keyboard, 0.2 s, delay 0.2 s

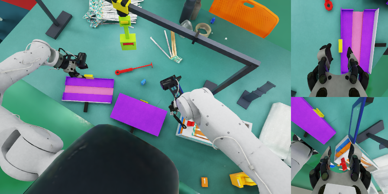R 146 756 153, -5 98 20, 91 -4 42, 58. L -350 903 364, 56 82 -7, -6 -4 -100, 46. Camera 982, 0 97 24, 100 0 0

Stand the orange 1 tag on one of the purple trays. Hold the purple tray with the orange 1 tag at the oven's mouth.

R> d11 r10 s25 k2 e2 l2
